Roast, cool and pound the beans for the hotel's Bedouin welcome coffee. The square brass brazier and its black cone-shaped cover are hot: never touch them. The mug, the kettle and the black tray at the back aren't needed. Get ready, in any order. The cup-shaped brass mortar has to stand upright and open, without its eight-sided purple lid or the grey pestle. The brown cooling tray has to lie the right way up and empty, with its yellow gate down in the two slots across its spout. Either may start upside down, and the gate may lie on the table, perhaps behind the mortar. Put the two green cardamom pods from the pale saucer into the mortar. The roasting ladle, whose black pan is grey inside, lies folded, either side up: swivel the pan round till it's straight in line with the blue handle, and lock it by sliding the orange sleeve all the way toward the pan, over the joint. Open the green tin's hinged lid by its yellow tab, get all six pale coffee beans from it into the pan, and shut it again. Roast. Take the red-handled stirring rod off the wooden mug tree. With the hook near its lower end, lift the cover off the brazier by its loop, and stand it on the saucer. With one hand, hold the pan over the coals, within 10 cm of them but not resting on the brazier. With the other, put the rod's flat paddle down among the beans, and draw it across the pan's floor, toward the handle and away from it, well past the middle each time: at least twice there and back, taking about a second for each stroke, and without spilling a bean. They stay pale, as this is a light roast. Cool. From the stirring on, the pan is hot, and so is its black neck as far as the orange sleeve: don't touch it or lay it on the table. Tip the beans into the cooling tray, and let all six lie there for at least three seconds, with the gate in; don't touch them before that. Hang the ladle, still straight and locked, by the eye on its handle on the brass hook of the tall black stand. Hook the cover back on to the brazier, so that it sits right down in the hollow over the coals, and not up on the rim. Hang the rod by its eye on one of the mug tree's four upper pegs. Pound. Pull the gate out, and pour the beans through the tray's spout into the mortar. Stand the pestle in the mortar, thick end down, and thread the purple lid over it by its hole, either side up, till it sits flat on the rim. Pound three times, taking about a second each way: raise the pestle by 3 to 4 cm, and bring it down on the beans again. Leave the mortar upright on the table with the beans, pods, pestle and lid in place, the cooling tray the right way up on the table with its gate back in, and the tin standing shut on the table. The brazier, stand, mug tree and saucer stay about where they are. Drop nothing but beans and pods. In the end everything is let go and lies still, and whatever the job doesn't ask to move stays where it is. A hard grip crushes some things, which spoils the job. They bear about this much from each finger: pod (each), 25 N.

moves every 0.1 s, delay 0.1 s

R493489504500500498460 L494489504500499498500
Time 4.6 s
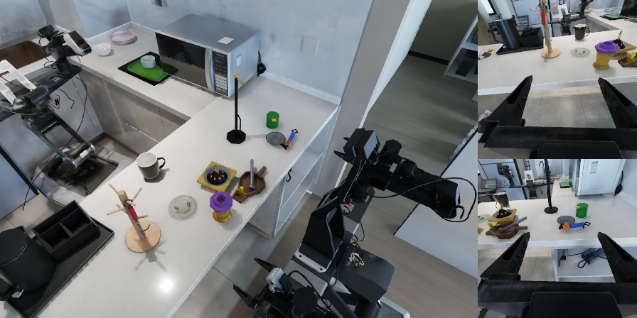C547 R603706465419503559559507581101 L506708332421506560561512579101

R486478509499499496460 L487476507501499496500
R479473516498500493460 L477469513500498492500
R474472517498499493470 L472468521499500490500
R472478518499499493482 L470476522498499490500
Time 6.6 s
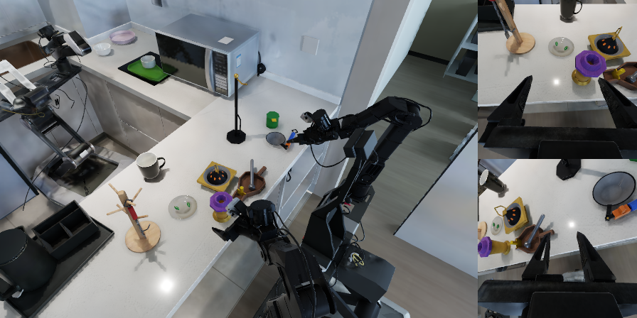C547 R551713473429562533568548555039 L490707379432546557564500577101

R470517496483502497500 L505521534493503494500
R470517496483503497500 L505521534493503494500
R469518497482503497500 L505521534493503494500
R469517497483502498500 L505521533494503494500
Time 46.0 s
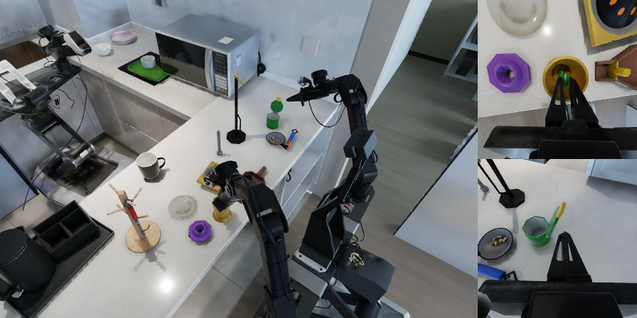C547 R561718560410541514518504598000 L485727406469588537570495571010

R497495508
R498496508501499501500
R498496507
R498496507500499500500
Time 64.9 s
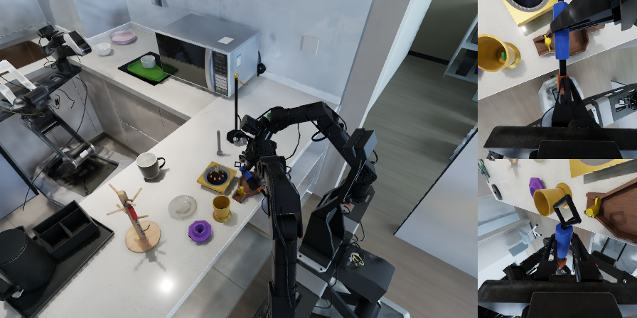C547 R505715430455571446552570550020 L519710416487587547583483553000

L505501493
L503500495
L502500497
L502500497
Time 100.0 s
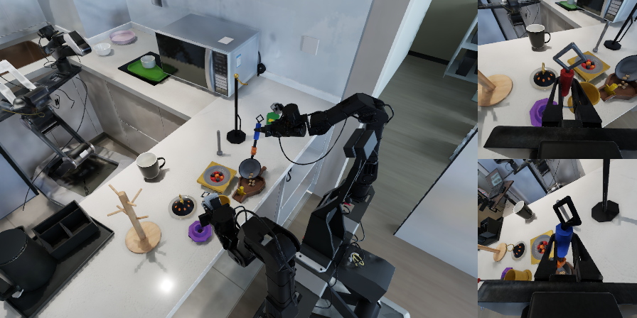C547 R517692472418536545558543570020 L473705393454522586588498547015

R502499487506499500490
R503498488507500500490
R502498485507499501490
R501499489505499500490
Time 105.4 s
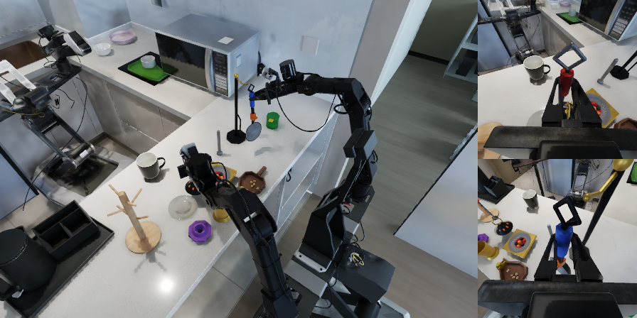C547 R511676502407537505510510599020 L456687431453522585588500548016

L528498529
L519498519
L516500517
L515501516
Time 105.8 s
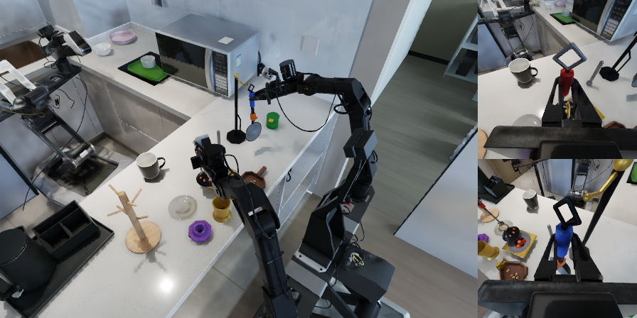C547 R511676502407537505510510599020 L464687439454522586588500547016

L516502517
L513502513
L510502510
L508501508
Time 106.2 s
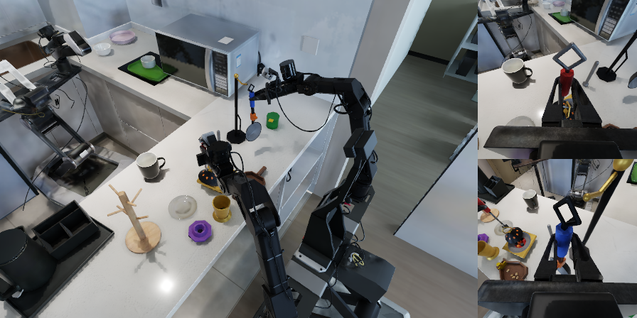C547 R511676502407537505510510599020 L468689443454522586588500548016

L509501509
L508500508
L507499507
L507499507
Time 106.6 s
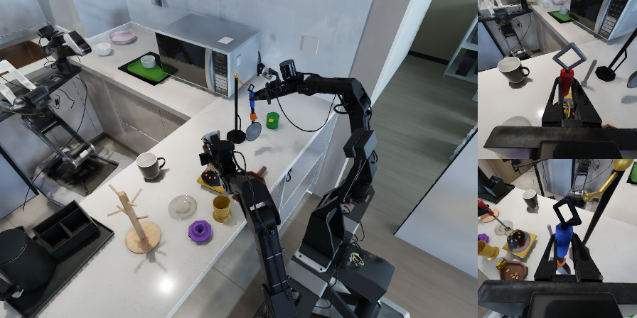C547 R511676502407537505510510599020 L470691446454523586588500548016

L507499507
L506499507
L504498504
L503496503
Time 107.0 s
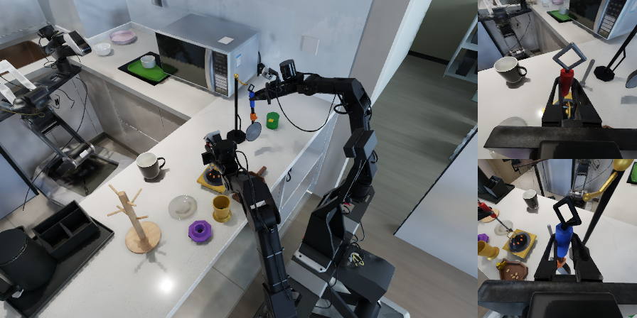C547 R511676502407537505510510599020 L472692448454523586588500547016

L501495502
L501495501
L502496501
L502497501
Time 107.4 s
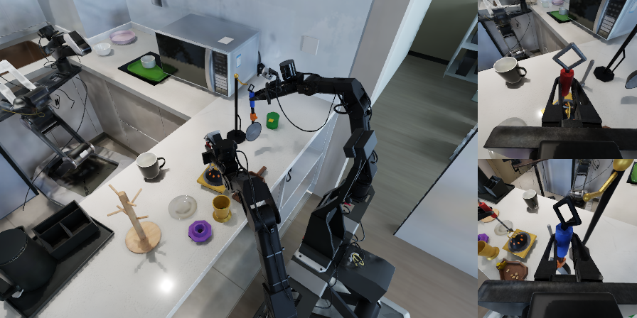C547 R511676502407537505510510599020 L472691448454522586588500547016

L502497501
L501497500
L500498500
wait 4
R496499506 L500505500
R492498511 L500512500
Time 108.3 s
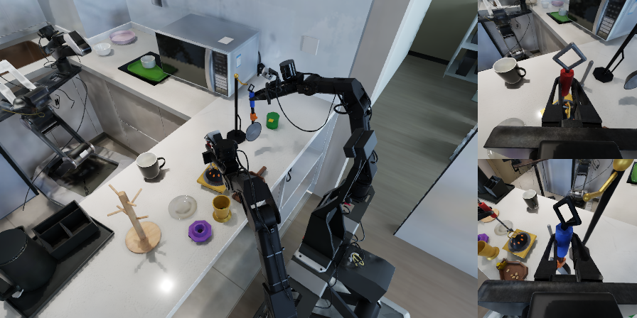C547 R510675502407537505509510599020 L472691448454521586588500547016

R489498514 L500518499
R489502515 L500521499
R490504513 L499522500497500499490
R491505513 L499521500
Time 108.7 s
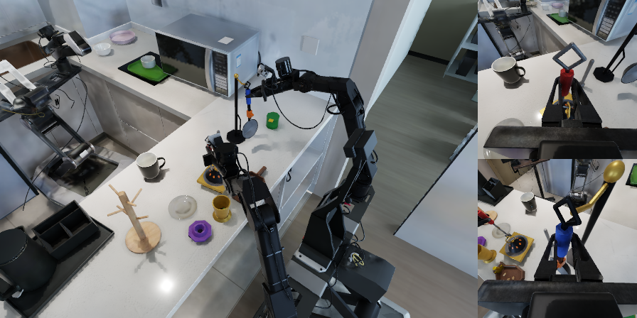C547 R506676507407537505509510599020 L472695448454521586588500547016

R492504512 L496519499
R492504512 L494521497
R493506511 L490521494
R493506510 L485521492497500499490
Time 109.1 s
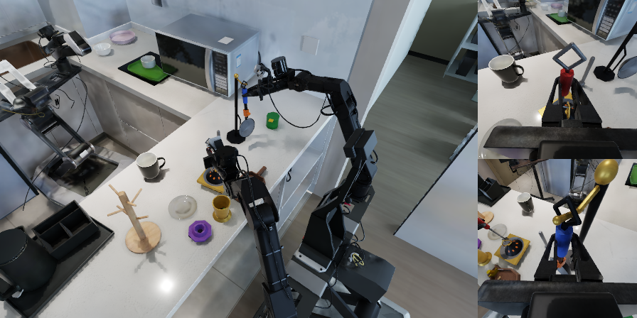C547 R503678511407536505509510599020 L472698448455519587589499546016

R496508507 L478512488
R498509504 L476504487
R500506502 L476499480497498499490
R500503501 L478495473497497499490
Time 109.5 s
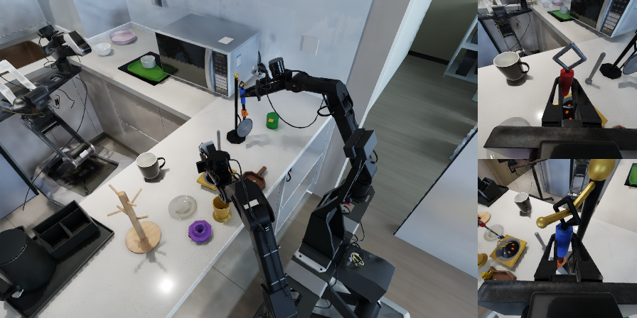C547 R501680513407536505509510599020 L464700443454521586588499547016

L481493467497496499490
L483496464497495499490
R501502501 L484499463496495499490
R501502500 L485500463496495499490
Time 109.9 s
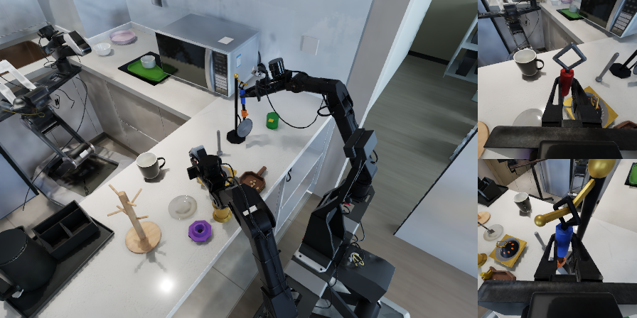C547 R501680513407536505509510599020 L458696431449523583585500552016

R500502500 L485499463496494498490
L485499463496494498490
L485499463496495498490
L485499463497495498490
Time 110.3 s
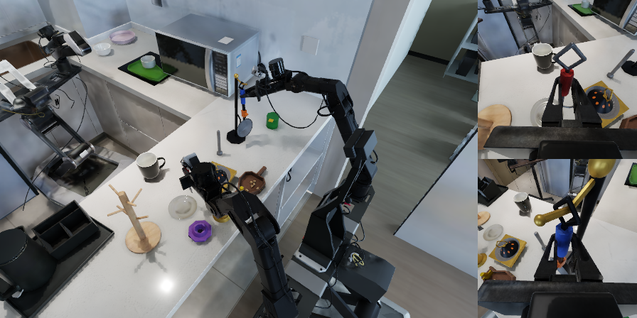C547 R501680513407536505509510599020 L452695418444527578581500558016

L485500463497494498490
L485500463496494498490
L485500463496495498490
L485499462496495499490
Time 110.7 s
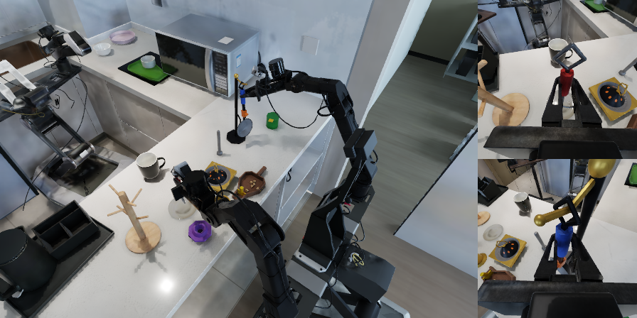C547 R501680513407536505509510599020 L446693405439530573577501564016

L485500462496494498490
L486500463496494498490
L486499463497495498490
L486499463497495498490
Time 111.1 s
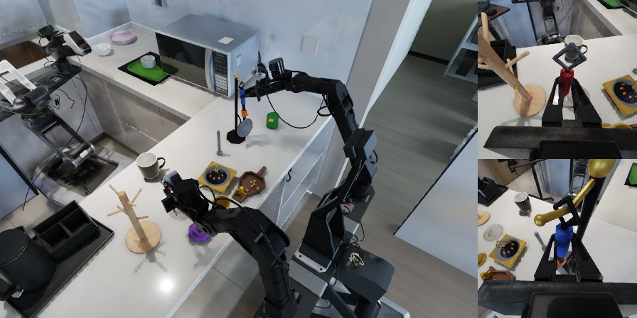C547 R501680513407536505509510599020 L441691392434533568573502569016

L485500462496494498490
L485500463496494498490
L491501477498496498490
L492500480499497498490
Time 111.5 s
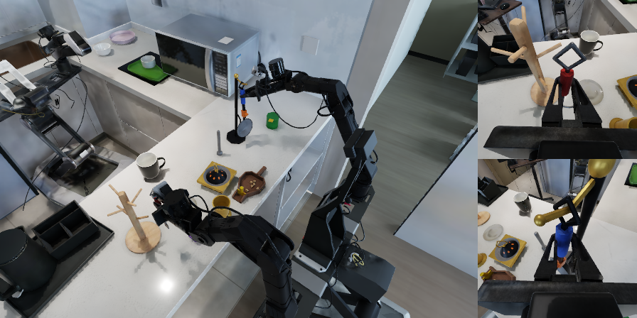C547 R501680513407536505509510599020 L435690379430536561567504574016

L492502479498497498490
L491502477497496498490
L494502484498497499490
L496502488
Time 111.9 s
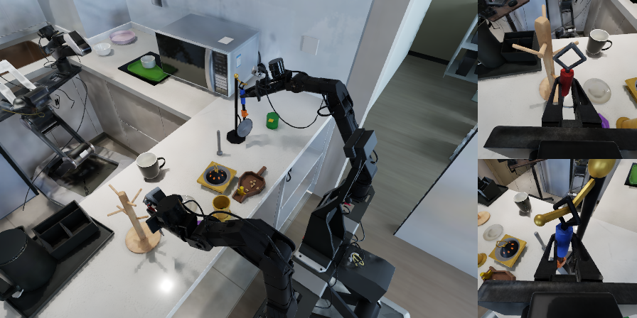C547 R501680513407536505509510599020 L433689373428537559564504576016

L496504488498499498490
L495504487498498498490
L496504489
L497504490499499498490
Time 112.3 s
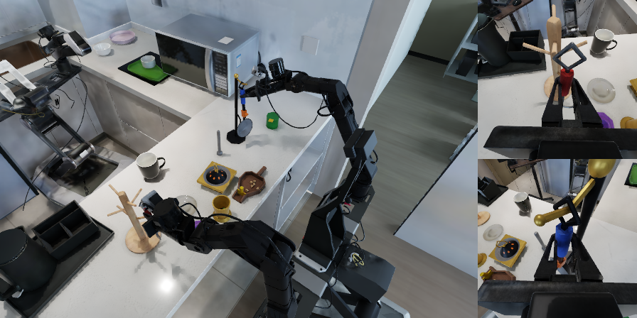C547 R501680513407536505509510599020 L431688370428538558564505577016

L497504490
L498503491498499498490
L497503491
L498504494
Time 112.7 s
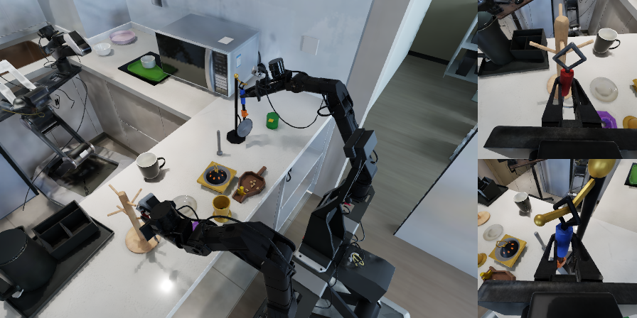C547 R501680513407536505509510599020 L430688367427539556563505578016

L499505496
L501505498
L501506499
L501505499
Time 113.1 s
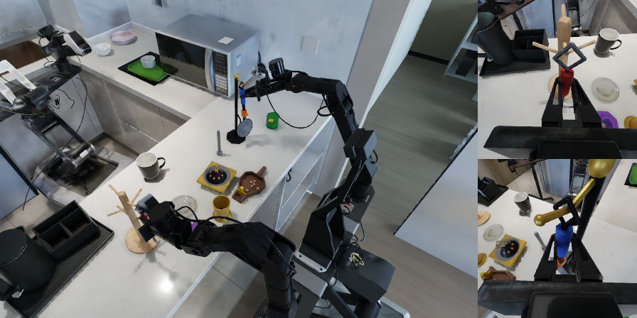C547 R501680513407536505509510599020 L430688366427539556563505578016

L500504499
L500504499
L500503499
hold
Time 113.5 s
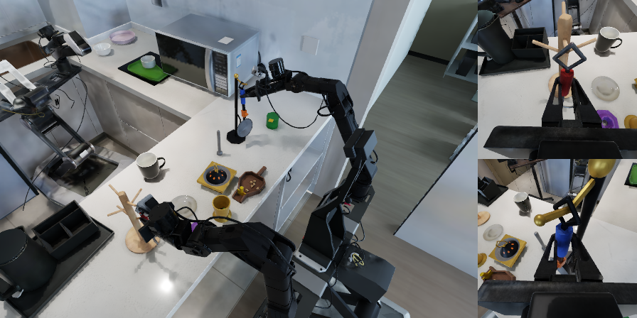C547 R501680513407536505509510599020 L430689366427540556563505578016

hold
R500500500500499500526 L495504505500499500490
R500500500500499500526 L489508509
R501500500500500500521 L487511511
L487511512
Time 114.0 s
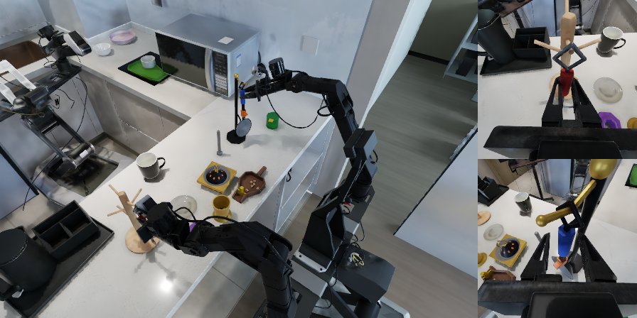C547 R501680513407536505508509599044 L427691367427540555561505579016

L488509512
L488508512
L488509511
L487509511
